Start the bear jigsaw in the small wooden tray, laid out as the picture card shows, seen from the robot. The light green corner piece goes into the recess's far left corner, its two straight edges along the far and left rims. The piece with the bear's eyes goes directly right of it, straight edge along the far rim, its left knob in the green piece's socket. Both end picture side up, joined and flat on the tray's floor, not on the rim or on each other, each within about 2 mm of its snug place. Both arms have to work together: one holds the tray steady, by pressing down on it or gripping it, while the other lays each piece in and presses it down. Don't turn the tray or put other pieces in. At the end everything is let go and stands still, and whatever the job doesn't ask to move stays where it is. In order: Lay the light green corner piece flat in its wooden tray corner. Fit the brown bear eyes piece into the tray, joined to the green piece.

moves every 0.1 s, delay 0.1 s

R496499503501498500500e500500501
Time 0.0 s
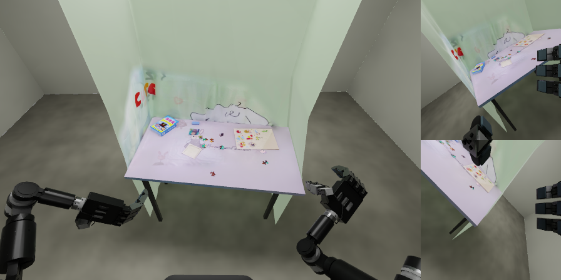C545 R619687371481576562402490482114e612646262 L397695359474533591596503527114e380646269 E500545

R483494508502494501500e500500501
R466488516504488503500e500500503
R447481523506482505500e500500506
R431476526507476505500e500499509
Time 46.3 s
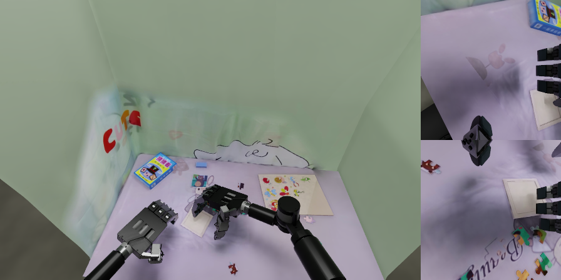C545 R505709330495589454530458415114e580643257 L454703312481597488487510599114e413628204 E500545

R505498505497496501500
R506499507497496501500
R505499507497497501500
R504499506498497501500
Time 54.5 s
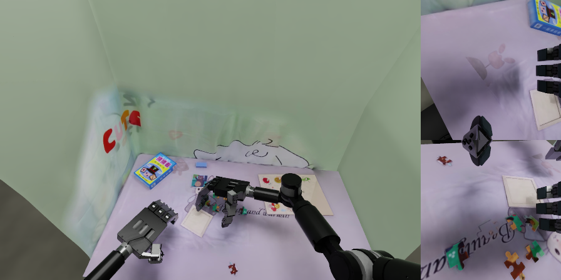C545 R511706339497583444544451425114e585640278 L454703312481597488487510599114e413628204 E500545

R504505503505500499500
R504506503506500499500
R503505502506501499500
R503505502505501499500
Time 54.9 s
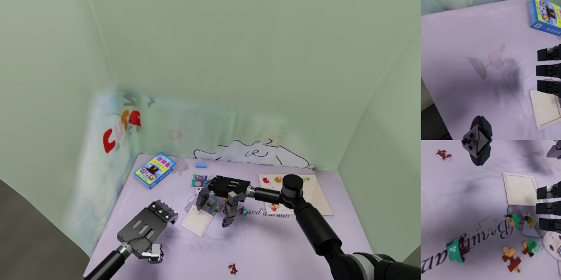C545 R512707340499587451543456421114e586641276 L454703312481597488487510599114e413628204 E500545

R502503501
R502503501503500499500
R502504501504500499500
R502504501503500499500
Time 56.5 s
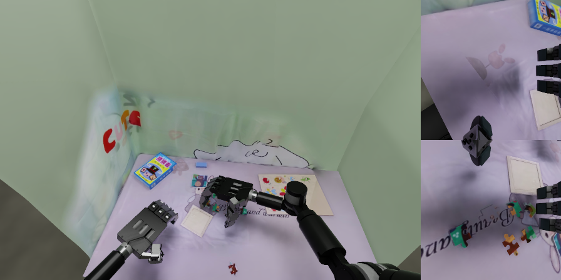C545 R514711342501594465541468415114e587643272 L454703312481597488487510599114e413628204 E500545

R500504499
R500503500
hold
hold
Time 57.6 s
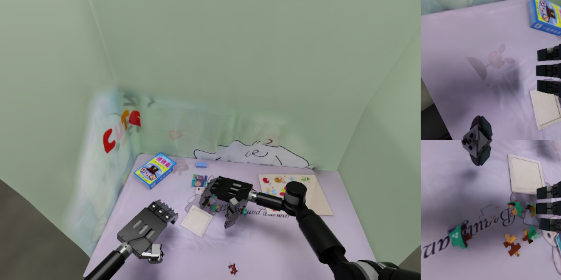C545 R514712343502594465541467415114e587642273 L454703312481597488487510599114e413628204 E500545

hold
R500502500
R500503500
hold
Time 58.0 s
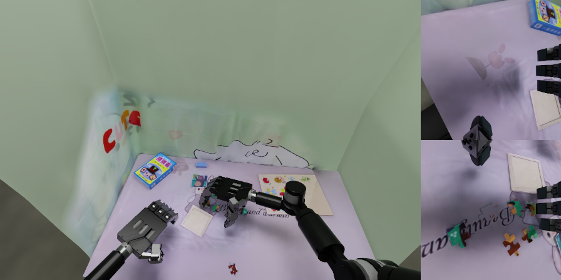C545 R514713343502594465541468415114e587642274 L454703312481597488487510599114e413628204 E500545

hold
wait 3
R500502500
hold
hold
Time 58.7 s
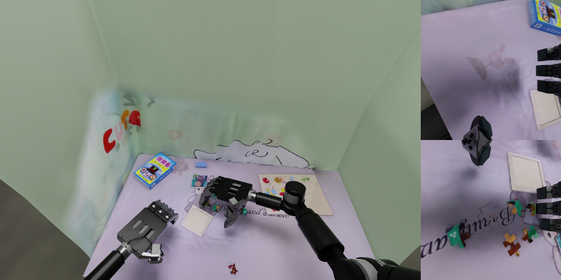C545 R514713343501594465541468415114e587642274 L454703312481597488487510599114e413628204 E500545

hold
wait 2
R500501501
hold
R500500501
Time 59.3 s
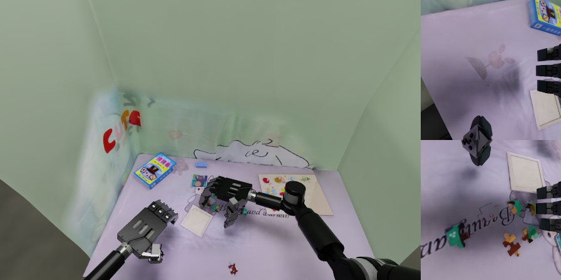C545 R514713343501594465541468415114e587642274 L454703312481597488487510599114e413628204 E500545

R500500501
R500501501
hold
hold
hold
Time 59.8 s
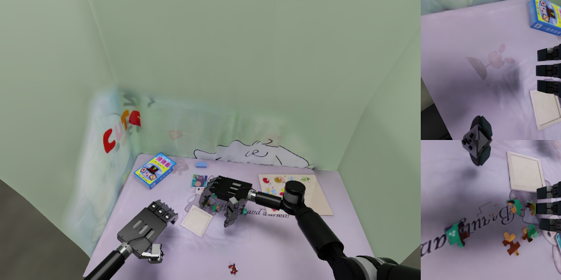C545 R514713344501594465541468415114e587642275 L454703312481597488487510599114e413628204 E500545

hold
hold
R500502500
hold
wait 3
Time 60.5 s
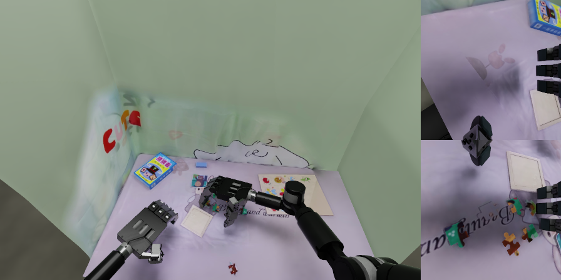C545 R514713344501594465541468415114e587642275 L454703312481597488487510599114e413628204 E500545

hold
R500502500
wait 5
R500502500
hold
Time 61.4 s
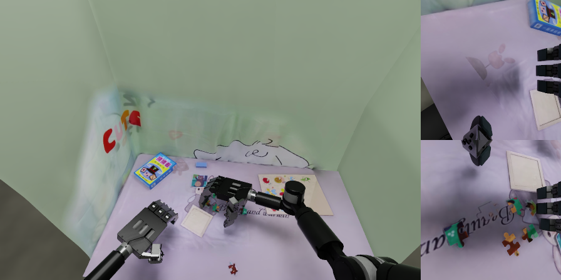C545 R514714344501594465541468415114e587642276 L454703312481597488487510599114e413628204 E500545

hold
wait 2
R500500501
R500500502
hold
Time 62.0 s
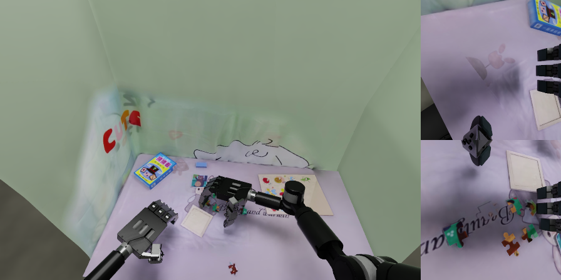C545 R514714344501594465541468415114e587641276 L454703312481597488487510599114e413628204 E500545

R499501501
hold
hold
hold
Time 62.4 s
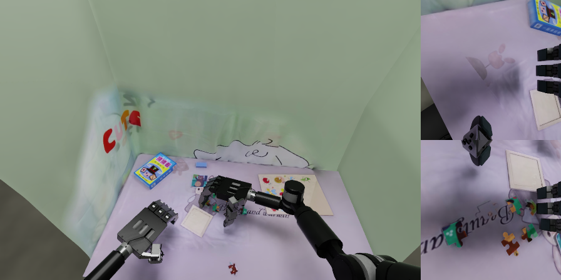C545 R513714344501594465541468415114e587641276 L454703312481597488487510599114e413628204 E500545

hold
R501496500
R501492500
R502495498
R505499495
R505501494
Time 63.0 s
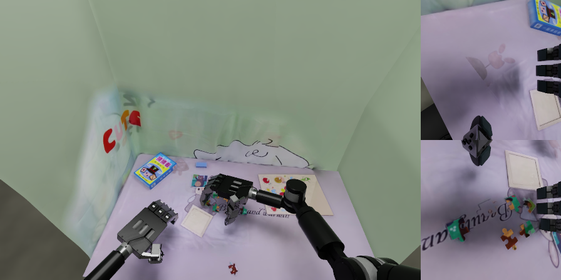C545 R515712346501594466540468414114e587642275 L454703312481597488487510599114e413628204 E500545

R505501494
R503500496
R501501498
R500503499
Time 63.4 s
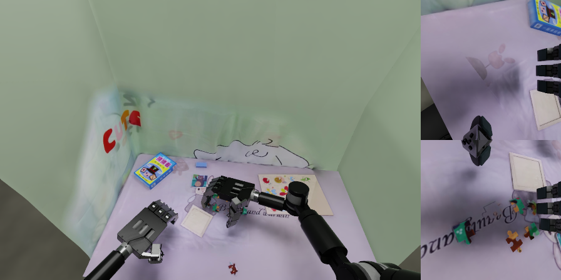C545 R516712343501594466540468414114e588643272 L454703312481597488487510599114e413628204 E500545

R499504499
R499504500
R499502498
R498500497
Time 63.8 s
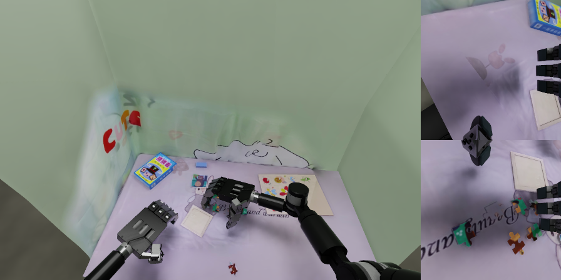C545 R516713343501594465541468414114e588643273 L454703312481597488487510599114e413628204 E500545

R497500496
R498501496
R498500497
R498500498
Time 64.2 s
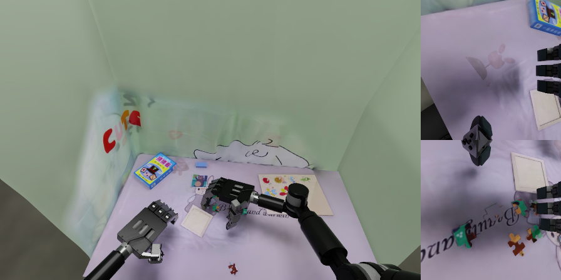C545 R516713342501594466541468414114e588643272 L454703312481597488487510599114e413628204 E500545

R498501497
R498500497
R498500497
R498500498
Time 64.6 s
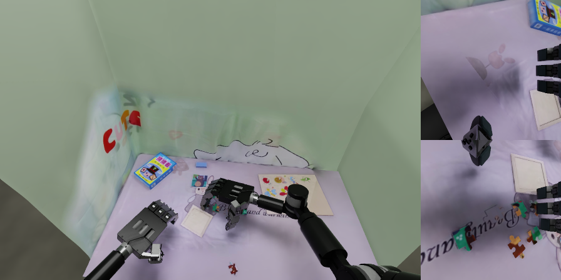C545 R515713341501594466541468414114e588643271 L454703312481597488487510599114e413628204 E500545

R498500497
R498500497
R498500497
R498500497
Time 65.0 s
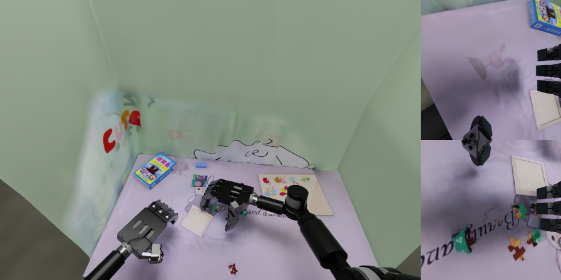C545 R515713340501594466540468414114e587643270 L454703312481597488487510599114e413628204 E500545

R498501497
R499501498
hold
hold
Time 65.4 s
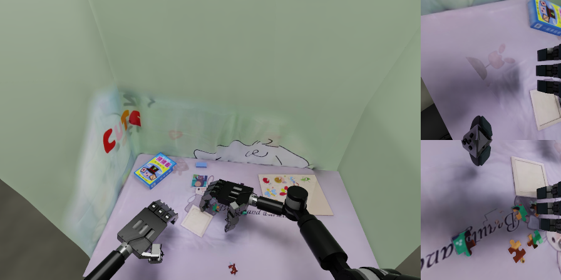C545 R514713339501594466540468414114e587643269 L454703312481597488487510599114e413628204 E500545

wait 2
R500498500
R500495501
R500495501
R500495501
R501498501
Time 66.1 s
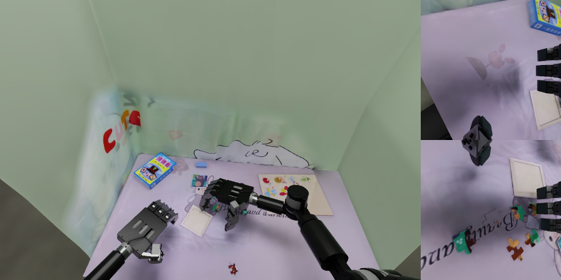C545 R515712340501594465540468414114e587643269 L454703312481597488487510599114e413628204 E500545

R502500502
R502500503
R502500503
R501500502
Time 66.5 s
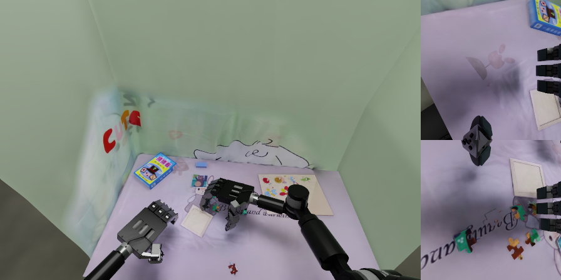C545 R515711340501594465540468414114e587643269 L454703312481597488487510599114e413628204 E500545

R501501502
R501501502
R502500502
R502500503
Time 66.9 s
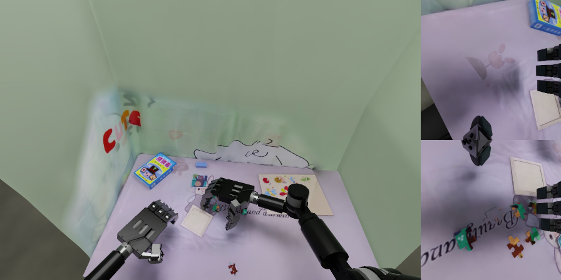C545 R516712340502594465540467415114e587643270 L454703312481597488487510599114e413628204 E500545

R501501502
R500502501
R500502500
R500503500
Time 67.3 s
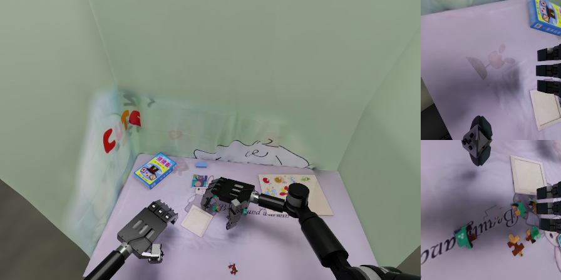C545 R516712341502594465540467415114e588643270 L454703312481597488487510599114e413628204 E500545

R500503500
hold
hold
hold
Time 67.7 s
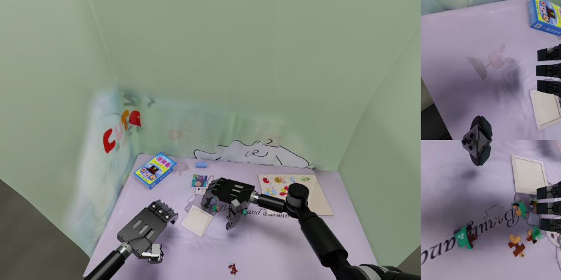C545 R516713341502594465540467415114e588643271 L454703312481597488487510599114e413628204 E500545

hold
R499501500
hold
R498501501
R498501501
R499502501
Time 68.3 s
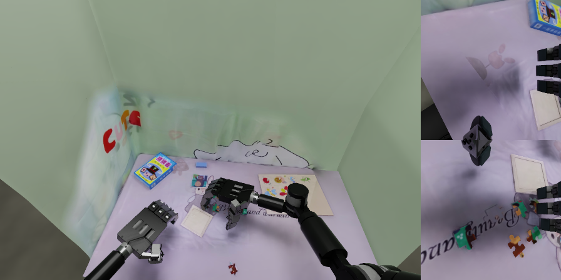C545 R516713341502594465541467415114e588643271 L454703312481597488487510599114e413628204 E500545

R500503500
R500503500
R500503500
hold
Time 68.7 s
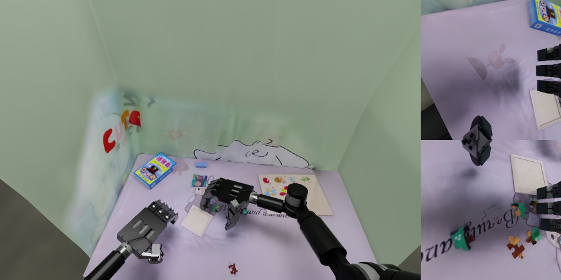C545 R515713341501594465541468415114e588643272 L454703312481597488487510599114e413628204 E500545

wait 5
R501500500
hold
R501501500
R501502500
R500503500
R500502501
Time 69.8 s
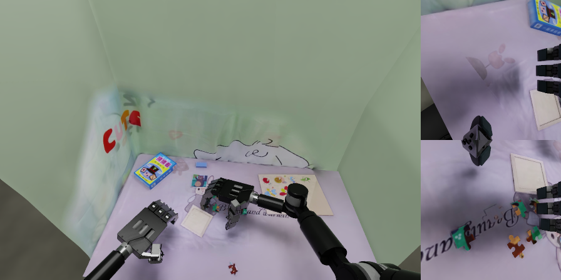C545 R515714341501594465541468415114e588643272 L454703312481597488487510599114e413628204 E500545

hold
hold
hold
hold
L500501500500500500460
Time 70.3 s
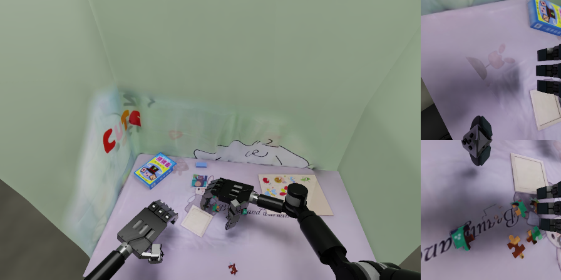C545 R515714342501594465541468415114e588643273 L454703312481597488487510599114e413628204 E500545

L500501499500500500460
L500501499500500500505
L500500500
hold
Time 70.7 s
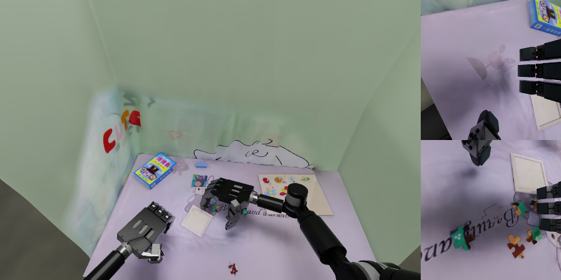C545 R515714342501594465541468415114e588643273 L454703312481597488487510599071e413628204 E500545

hold
hold
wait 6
R500497500
R500493500
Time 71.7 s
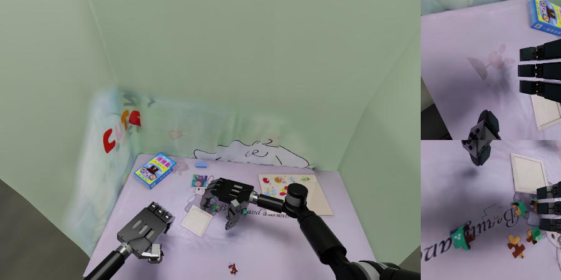C545 R515714342501594465541468415114e588643272 L454703312481597488487510599071e413628204 E500545

R497496494501500499500
R493500489502500499500
R491501486502500499500
R492502487502500499500
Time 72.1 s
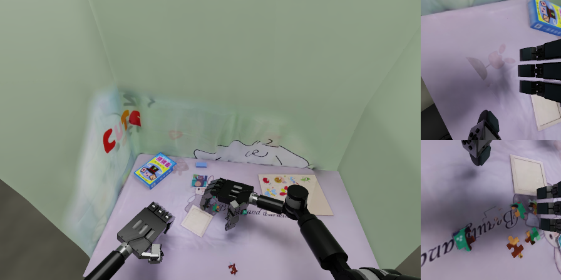C545 R514713340502594467540469414114e587643269 L454703312481597488487510599071e413628204 E500545

R496503492
R498504497
R499505500
R499505500
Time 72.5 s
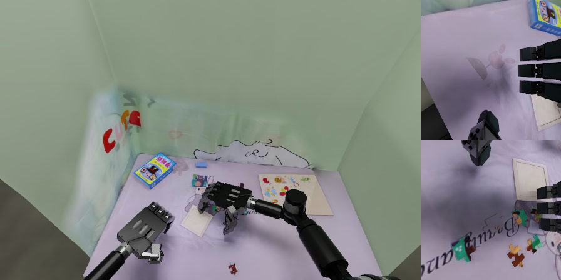C545 R513714337503595469540470413114e586644265 L454703312481597488487510599071e413628204 E500545

R495502500500503500500
R490501501500505500500
R488501501500506500500
R487500501500506501500
